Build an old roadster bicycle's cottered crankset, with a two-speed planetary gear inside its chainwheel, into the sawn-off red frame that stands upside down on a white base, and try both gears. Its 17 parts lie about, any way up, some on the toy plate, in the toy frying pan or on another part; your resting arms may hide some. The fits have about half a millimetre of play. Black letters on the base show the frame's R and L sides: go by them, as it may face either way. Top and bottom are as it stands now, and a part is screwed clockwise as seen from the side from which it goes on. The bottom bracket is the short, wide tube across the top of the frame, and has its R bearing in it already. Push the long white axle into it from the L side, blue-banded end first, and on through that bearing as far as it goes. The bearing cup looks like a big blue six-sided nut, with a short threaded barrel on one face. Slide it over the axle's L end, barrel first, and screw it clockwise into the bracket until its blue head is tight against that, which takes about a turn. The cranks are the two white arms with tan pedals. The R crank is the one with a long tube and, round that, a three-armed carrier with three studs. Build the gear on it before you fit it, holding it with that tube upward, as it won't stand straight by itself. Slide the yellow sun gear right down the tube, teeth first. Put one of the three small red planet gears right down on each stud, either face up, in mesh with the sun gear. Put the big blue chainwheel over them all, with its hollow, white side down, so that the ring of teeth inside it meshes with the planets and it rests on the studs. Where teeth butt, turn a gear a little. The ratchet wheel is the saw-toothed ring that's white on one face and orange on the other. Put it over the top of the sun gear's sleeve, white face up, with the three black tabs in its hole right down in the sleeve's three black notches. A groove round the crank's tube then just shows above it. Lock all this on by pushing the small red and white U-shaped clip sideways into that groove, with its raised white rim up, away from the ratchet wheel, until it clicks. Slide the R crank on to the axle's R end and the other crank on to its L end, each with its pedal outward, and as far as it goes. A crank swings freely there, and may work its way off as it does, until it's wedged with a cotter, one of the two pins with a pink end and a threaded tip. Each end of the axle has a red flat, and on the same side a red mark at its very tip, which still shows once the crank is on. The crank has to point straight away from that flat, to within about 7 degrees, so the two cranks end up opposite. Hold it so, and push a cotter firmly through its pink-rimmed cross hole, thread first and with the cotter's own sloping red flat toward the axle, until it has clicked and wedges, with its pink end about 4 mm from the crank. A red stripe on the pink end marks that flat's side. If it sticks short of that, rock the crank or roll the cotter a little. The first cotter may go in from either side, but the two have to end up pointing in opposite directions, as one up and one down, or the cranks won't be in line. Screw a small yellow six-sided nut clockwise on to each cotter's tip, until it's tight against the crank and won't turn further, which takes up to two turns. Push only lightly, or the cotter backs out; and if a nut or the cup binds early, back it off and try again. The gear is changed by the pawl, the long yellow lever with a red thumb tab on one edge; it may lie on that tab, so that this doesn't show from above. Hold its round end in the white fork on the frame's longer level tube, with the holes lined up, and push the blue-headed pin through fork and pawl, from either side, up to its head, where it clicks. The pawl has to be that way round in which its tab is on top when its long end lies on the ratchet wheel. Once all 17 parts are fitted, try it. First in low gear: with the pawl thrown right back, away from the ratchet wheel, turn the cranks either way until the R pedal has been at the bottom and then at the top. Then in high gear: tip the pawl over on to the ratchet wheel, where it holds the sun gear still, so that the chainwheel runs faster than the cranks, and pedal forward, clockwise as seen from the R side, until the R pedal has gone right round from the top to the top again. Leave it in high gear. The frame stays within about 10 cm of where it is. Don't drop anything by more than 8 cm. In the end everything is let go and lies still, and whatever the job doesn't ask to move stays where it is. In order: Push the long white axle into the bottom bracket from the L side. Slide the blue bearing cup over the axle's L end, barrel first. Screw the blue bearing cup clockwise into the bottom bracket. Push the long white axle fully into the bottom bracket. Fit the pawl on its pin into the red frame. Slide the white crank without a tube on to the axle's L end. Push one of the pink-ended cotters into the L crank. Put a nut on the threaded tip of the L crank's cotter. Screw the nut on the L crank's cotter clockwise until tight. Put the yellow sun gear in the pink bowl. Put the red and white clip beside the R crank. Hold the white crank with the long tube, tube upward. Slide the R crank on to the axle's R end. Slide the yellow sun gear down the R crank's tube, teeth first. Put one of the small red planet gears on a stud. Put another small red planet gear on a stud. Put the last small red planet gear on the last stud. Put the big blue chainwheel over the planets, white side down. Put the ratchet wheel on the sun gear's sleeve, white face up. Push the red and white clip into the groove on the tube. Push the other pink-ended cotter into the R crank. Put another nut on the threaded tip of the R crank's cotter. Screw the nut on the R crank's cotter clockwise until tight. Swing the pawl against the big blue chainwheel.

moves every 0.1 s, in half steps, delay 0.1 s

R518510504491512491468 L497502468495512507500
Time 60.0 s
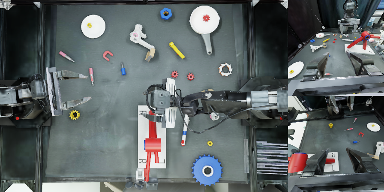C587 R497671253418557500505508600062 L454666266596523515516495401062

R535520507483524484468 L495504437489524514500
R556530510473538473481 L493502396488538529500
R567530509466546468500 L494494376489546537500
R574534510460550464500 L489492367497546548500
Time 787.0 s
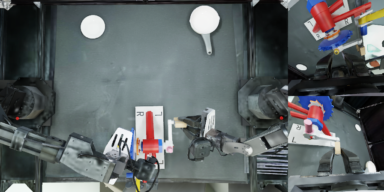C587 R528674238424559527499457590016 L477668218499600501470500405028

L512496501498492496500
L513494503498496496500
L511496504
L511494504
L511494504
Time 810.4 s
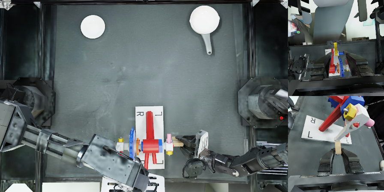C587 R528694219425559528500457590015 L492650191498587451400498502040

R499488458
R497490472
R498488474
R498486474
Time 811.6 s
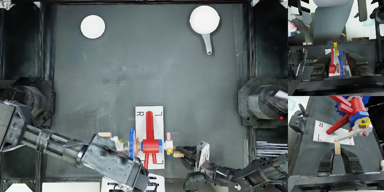C587 R528691210425559528500457590015 L492650191498587451400498502040

R499490489
R498492492
R499494494
R498494496
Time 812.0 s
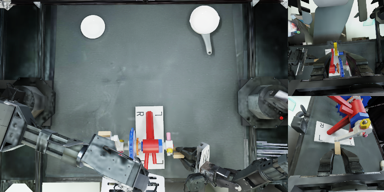C587 R528691209424559528500457590015 L492650191498587451400498502040

hold
hold
hold
L504510487499496498500
L506518477498492496500
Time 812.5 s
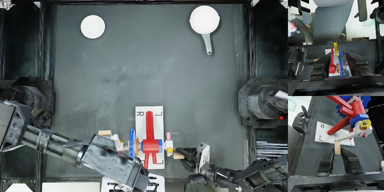C587 R528691209424559527499457590015 L493650191498587451400499501040

L504522478499492498500
L499526480
L497524486
L496524488501498502500
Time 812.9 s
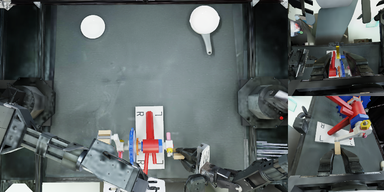C587 R528690209424559527499457590015 L494652187502586450400502498040

L496522491
L496524491
L495526494
L496530491
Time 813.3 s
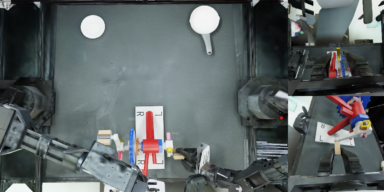C587 R528690208424559527499457590015 L495653185504586450400503497040

L494532492
L495528494
L495524498
L496522502503500505495
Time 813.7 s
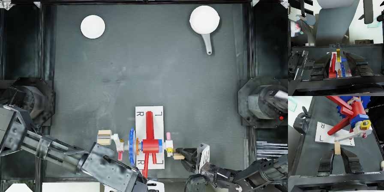C587 R528690208424559527499457590015 L495655184504586449400503497040

L494522501503500505495
L496522500501500506495
L496522500503500505495
L496516500502500504495
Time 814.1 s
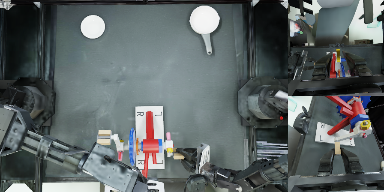C587 R528690208424559527499457590015 L494656184503586450400502497034

L497510499501500502495
L497504499501500502495
L500502500500500500495
L500500500500500500495
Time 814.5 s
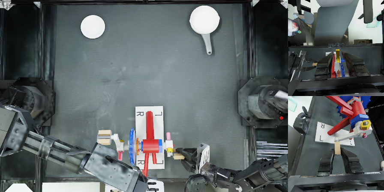C587 R528690208424559527499457590015 L494658184502587450400501497026

L501500502500500500495
L500500500500500500495
L500500500500500500495
L500500500500500500495
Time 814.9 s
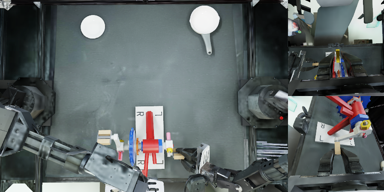C587 R528690208424559527499457590015 L494658184502587450400501497020

L500500500500500500495
L500500500500500500495
L501500502500500500495
L500500500500500500495
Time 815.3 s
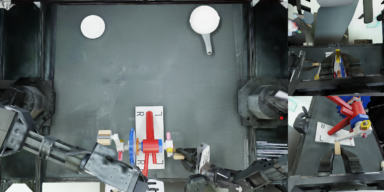C587 R528690208424559527499457590015 L494658184502587450400501497013

L500500500500500500495
L500500500500500500495
L500498500500500500495
L500500500500500500509
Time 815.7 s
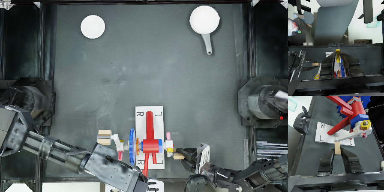C587 R528690208424559527499457590015 L494658184502587450400501497012

hold
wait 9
L499488516
L498478532
L498474550
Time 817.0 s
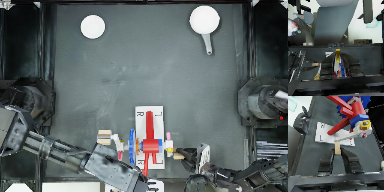C587 R528690208424559527499457590015 L494658184502587450400500498012

L501472564
L503482572
L500490572
L499492547
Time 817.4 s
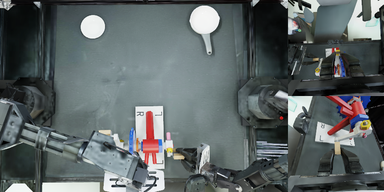C587 R528690208424559527499457590015 L494655193501587450400500498012

L499500543
L498502537
L499506538
L499504530
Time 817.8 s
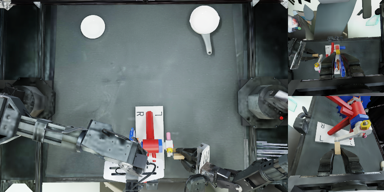C587 R528690208424559527499457590015 L494656199501587450400500497012

L498502523
L500502518
L499504516
L498506519
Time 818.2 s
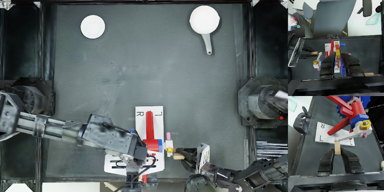C587 R528690208424559527499457590015 L493658203501587450400500497012

L497504517
L500504518
L499500512
L499496507
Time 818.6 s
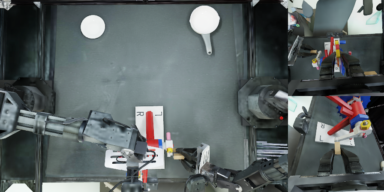C587 R528690208424559527499457590015 L493660205501587451400500497012

L498494505
L500492504
L500494504
L500492504
L500492504
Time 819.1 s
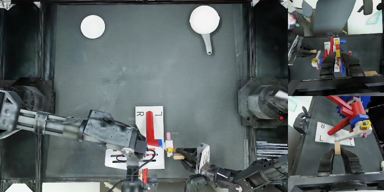C587 R528690208424559527499457590015 L493660205501587451400500497012

L499494503
L502494504
L502494504
L502494504
L502496504
L501496502
L501494502
L502494504
L501496502
hold
L501496502499500498519
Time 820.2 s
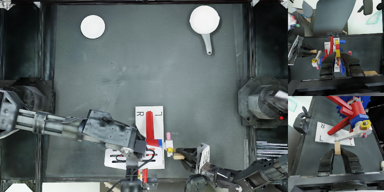C587 R528690208424559527499457590015 L493660205502587450400500497012

L501498502500500500519
L501506497501500502511
L497514490
L498512487
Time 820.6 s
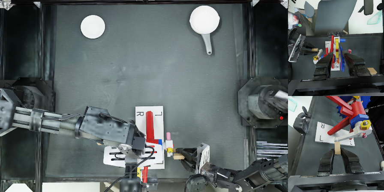C587 R528690208424559527499457590015 L493658207503587450400502496030

L499512489
L499494503
L500476513
L502454526
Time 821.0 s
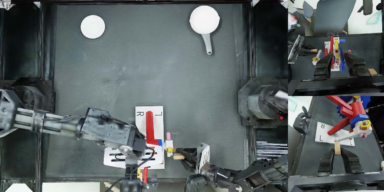C587 R528690208424559527499457590015 L493658206502587450400500497030

L503444532
L505446536
L505448533
L504464521
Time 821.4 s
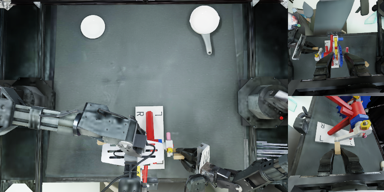C587 R528690208424559527499457590015 L493651210500587451400499498030

L504478512
L501486506
L501488506
L504488507
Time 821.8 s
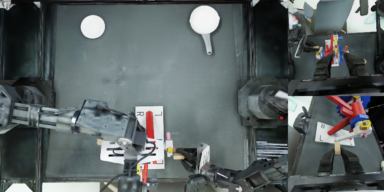C587 R528690208424559527499457590015 L493649212500587451400499498030

L503488505
L502488504
L502490504
L500492500
hold
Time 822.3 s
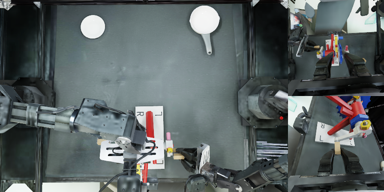C587 R528690208424559527499457590015 L493648212501587451400500497030

hold
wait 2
R499510521
R501520542
R500520567
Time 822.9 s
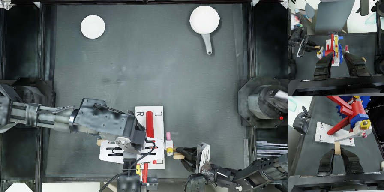C587 R528691210423558526499457590015 L493648212502587451400500497030

R499514583
R500498585
R498482581
R499466570
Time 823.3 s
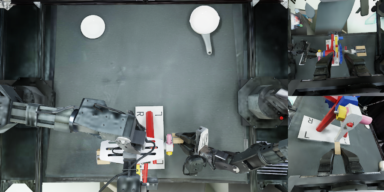C587 R528692224424559528500457590015 L493648212502587451400500497030

R499456561
R501446547
R500440536
R502434521
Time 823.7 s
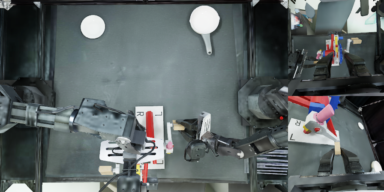C587 R527683236423558528500456590015 L493647212502587451400500497030

R504432512
R499428494
R498428483
R500434469
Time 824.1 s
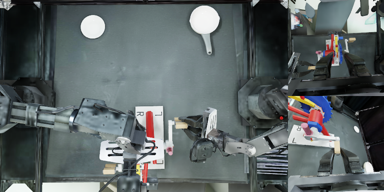C587 R528669238423558527498456590015 L493647212502587451400500497030

R500436455
R498444443
R497450432
R494462422
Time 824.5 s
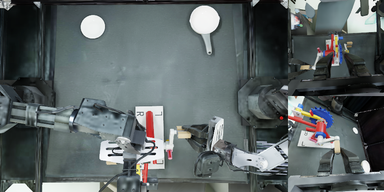C587 R529659231424559527500457590015 L493647212502587451400500497030

R494474413
R494492407
R494506403
R494524403
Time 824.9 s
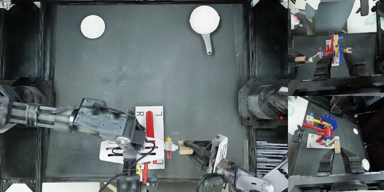C587 R529655219425559530502457590015 L493647212502587451400500497030

R496536403500494500500
R497554414500492500500
R497568428
R497578445
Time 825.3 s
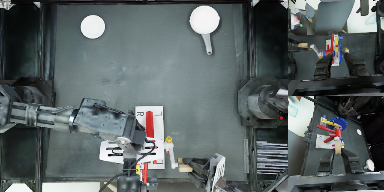C587 R528660206423558528501457590015 L493647212502587451400500497030

R497586459
R497590481
R498594496
R497592517
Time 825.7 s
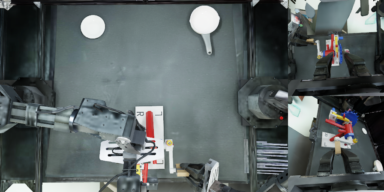C587 R528673200423558526500459591015 L493647212502587451400500497030

R498588532
R497580551
R497572564504502496500
R497558580504502496500
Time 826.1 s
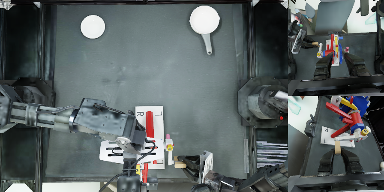C587 R529686204422558524498459591015 L493647212502587451400500497030

R497546584503504496500
R496528567
R497510555
R497502544
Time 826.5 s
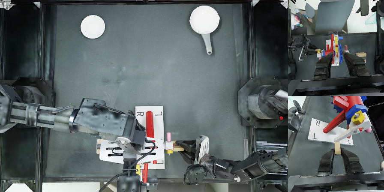C587 R528693216424559527499457590015 L493647212502587451400500497030

R497500539
R499498534
R499498521
R500498513
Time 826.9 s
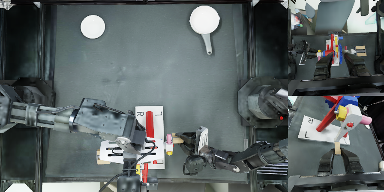C587 R528693223424559527499457590015 L493647212502587451400500497030

R498498510
R499496512
R499496512
R500496513
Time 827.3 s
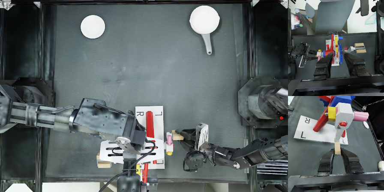C587 R528692226424559527500457591015 L493647212502587451400500497030

R500496509
hold
hold
R500504496
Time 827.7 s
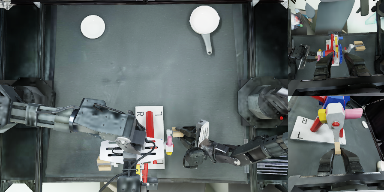C587 R528691228424558528500458591015 L493647212502587451400500497030

R499502494
R502504495
R500504496
R501502497
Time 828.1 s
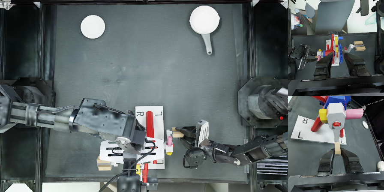C587 R528691228424559527499458591015 L493647212502587451400500497030

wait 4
R500502500502500499540
R500502500502500499540
R502502499500500500532
R500502500500502500513
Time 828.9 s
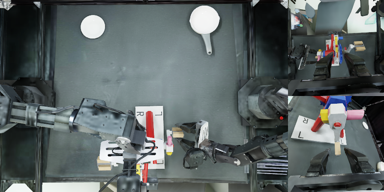C587 R528691228423558527499457590052 L493647212502587451400500497030

hold
hold
hold
hold
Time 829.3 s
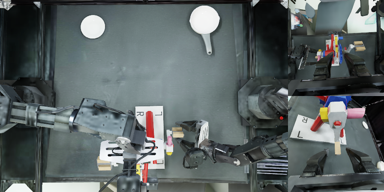C587 R528691228424559527499457590060 L493647212502587451400500497030

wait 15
R519486493 L483488502500500500520
R538472486 L462476499500500500520
R546462481 L453474499500500500511
R547470487 L454480498
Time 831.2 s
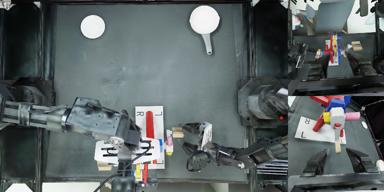C587 R531688225423558527500458591060 L490644213503587450400502497049

R542476495 L462488496
R538484499 L469492496
R526490503 L477498494
R530486498 L468494494
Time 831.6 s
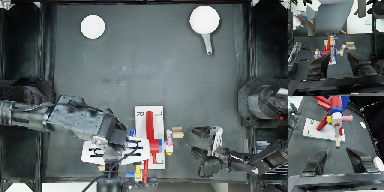C587 R537683223423558527500458591060 L485640213504587450400503496050

R538482496 L456488493
R530488498 L463492494
R517496503 L479502495
R506502508 L491510496
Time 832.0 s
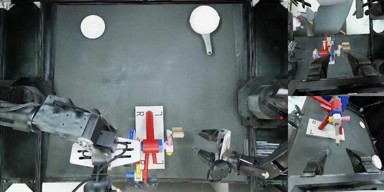C587 R541680221423558526500458591060 L480637213504586450400503496050

R505504506 L493512495
R504504507 L494512496
R504506507 L493512495
R503504505 L496508497
